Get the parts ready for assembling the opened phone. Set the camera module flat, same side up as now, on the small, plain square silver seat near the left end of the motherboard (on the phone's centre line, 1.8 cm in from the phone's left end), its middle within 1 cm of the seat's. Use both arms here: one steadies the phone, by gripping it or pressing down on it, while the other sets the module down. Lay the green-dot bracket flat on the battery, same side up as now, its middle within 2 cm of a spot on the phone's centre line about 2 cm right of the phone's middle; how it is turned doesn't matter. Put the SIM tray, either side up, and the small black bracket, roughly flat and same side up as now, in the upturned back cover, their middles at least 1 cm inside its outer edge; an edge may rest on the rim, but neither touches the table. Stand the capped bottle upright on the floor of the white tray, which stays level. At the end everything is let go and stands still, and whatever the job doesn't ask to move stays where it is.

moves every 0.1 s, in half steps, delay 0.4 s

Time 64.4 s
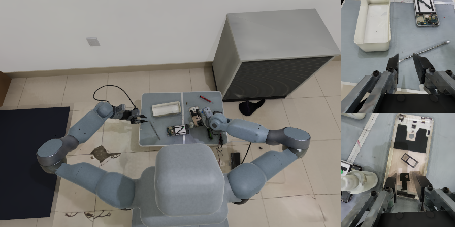C567 R538799360472591531585508552029e633698296 L457783359569572507509501400025e373690279

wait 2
R500480500
R500460500502498501500
R497426498509492505500
R495404492512490507500
R481406462514488508526e530458451
R464418436515488509526e527464449
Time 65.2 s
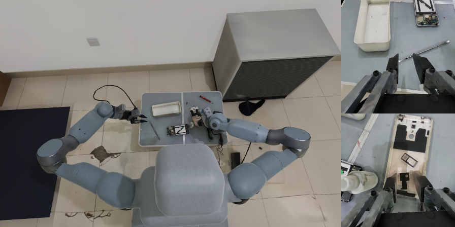C567 R538798360472591531585508551029e633697296 L457783359569572507509501400025e373690279

R460456419511488509519
R463480426509488508505
R476504443504492505500
R483514459502494504500
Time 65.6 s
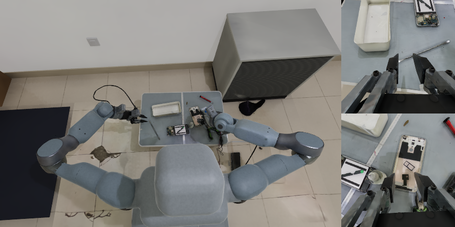C567 R538782358467587536582508556036e638691288 L457783359569572507509501400025e373690279

R494512480
R500506488
hold
hold
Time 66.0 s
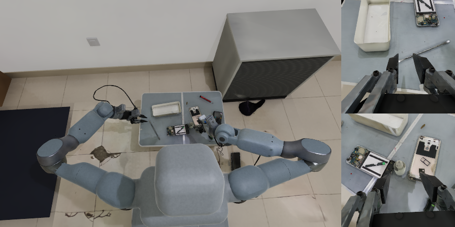C567 R531777344460582540577507563054e642689281 L457783359569572507509501400025e373690279

hold
hold
hold
hold
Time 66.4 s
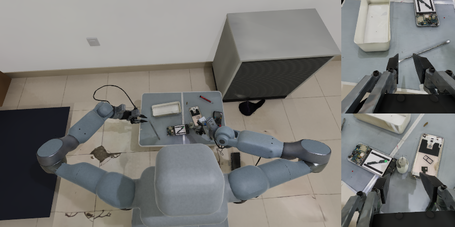C567 R531778342459582540577508564054e642689281 L457783359569572507509501400025e373690279

hold
R492518509
R484538518
R482552526
R483554527
R486550527
R487546525
R490536520
R492528516
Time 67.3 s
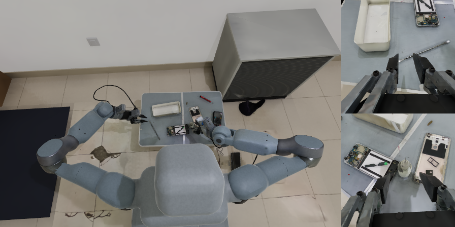C567 R528785346458582540576508564054e639692287 L457783359569572507509501400025e373690279

R496516510498500499466
R498508503498500499466
R499502502500500500475
R499500502500500500491
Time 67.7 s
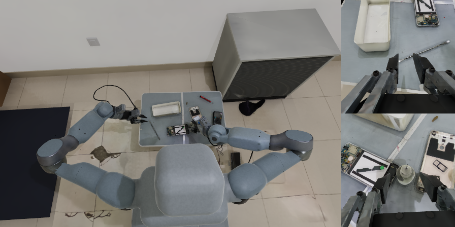C567 R525792350459582540577508564054e635696293 L457783359569572507509501400025e373690279

R501500503500502500491e496492510
R501502503500502500491e496490510
R501484503
R502468501
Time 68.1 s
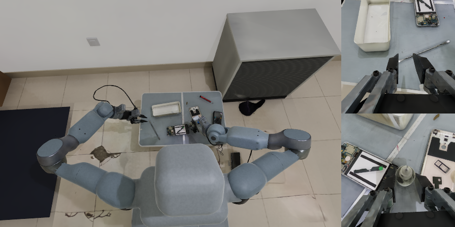C567 R525794351459582539577508564030e634697295 L457783359569572507509501400025e373690279

R499456502
R498458503
R498474503
R498488503
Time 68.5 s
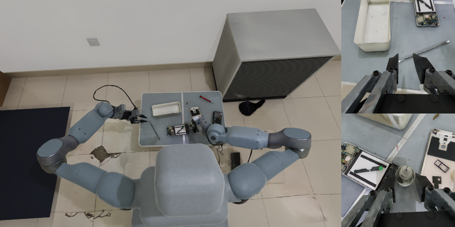C567 R525793350459583539577508563030e634695295 L457783359569572507509501400025e373690279

R500496500
hold
hold
hold
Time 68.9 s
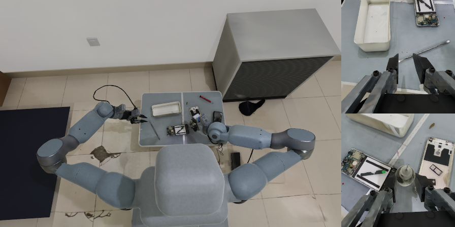C567 R525787351459582539577508564030e635693294 L457783359569572507509501400025e373690279

hold
hold
hold
R483482513500508500490
R465464526500516500490
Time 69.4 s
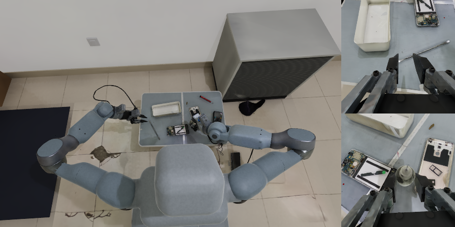C567 R525786351459582540577508563030e635693294 L457783359569572507509501400025e373690279

R425450550502522501490
R404454565502530501490
R390464576504532500490
R391476578504532500490
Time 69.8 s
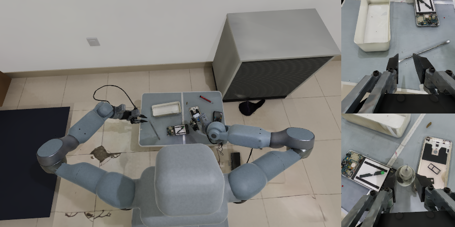C567 R524785352462583541580508559030e633694298 L457783359569572507509501400025e373690279

R391484578502532501490
R395484579500534500490e356538573
R413502569502528501490e374532552
R429522555501524503490
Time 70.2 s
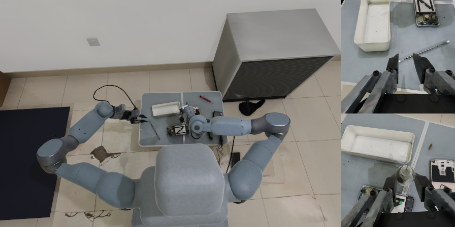C567 R505778365472583549591507541030e614699318 L457783359569572507509501400025e373690279

R467554531498514499490
R484572514
R501572503
R499560497
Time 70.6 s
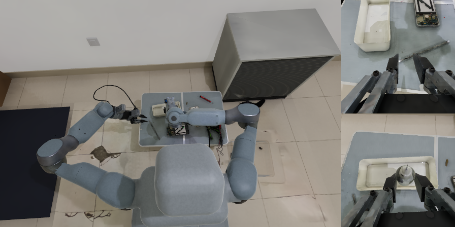C567 R485776380482582554597508521030e589705331 L457783359569572507509501400025e373690279

R498540499
R498530499e492500502
R496516500502500501514e492492505
R497506501502500501514
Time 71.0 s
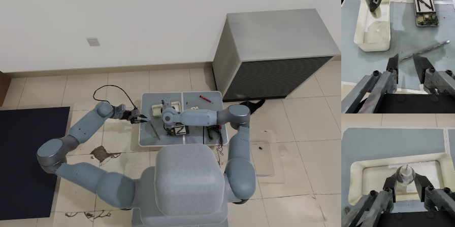C567 R482788383485582554598507517030e582710332 L457783359569572507509501400025e373690279

R496500502500500500511
R496498502
R496500500
hold
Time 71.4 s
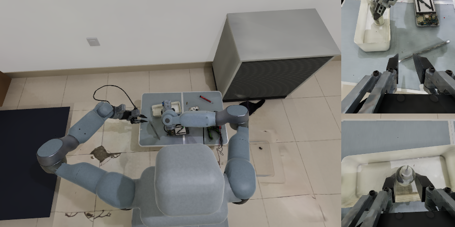C567 R482793383485582555598507517036e581711332 L457783359569572507509501400025e373690279

hold
hold
hold
R502484489
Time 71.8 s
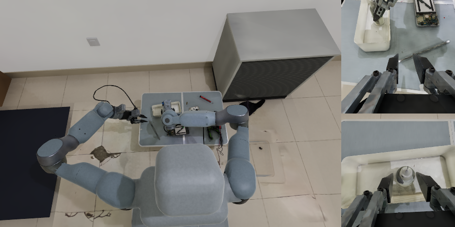C567 R482793383485582555598507516042e581711332 L457783359569572507509501400025e373690279

R504468479
R502436466
R503414457
R499404460
R499408464e510438514
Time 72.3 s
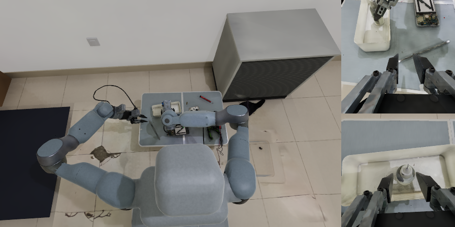C567 R482793383485583554598507516042e581711332 L457783359569572507509501400025e373690279

R499430476e505434515
R501448487
R504478493
R502492497e501484503
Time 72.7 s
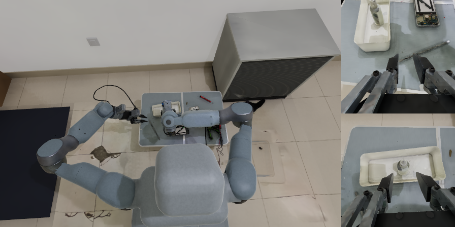C567 R483777374485583554598507516042e584704334 L457783359569572507509501400025e373690279

Re502488501
hold
hold
hold
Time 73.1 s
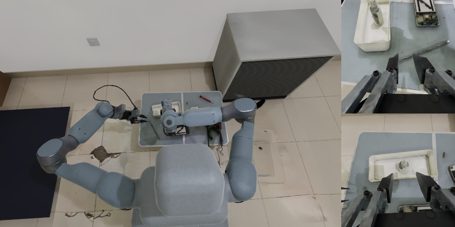C567 R482768371485582554598507517042e584697335 L457783359569572507509501400025e373690279

hold
hold
hold
hold
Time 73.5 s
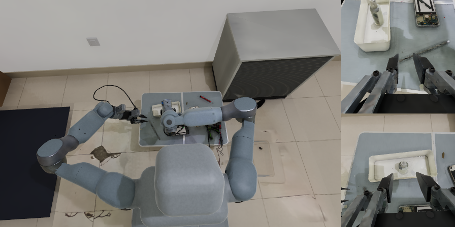C567 R483768371485582555598507517042e584695336 L457783359569572507509501400025e373690279

hold
hold
hold
hold
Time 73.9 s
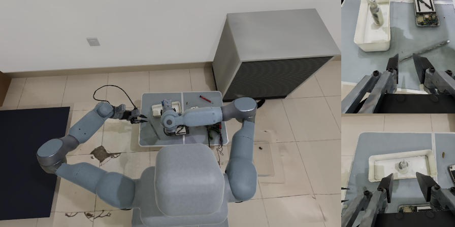C567 R483768371485582554598507517042e584695336 L457783359569572507509501400025e373690279

hold
hold
hold
hold
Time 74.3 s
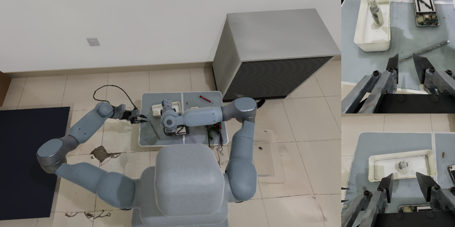C567 R483768371485582554598507517042e584695336 L457783359569572507509501400025e373690279

hold
hold
hold
hold
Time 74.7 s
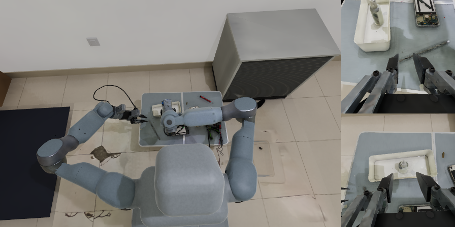C567 R483768371485582554598507517042e584695336 L457783359569572507509501400025e373690279

done
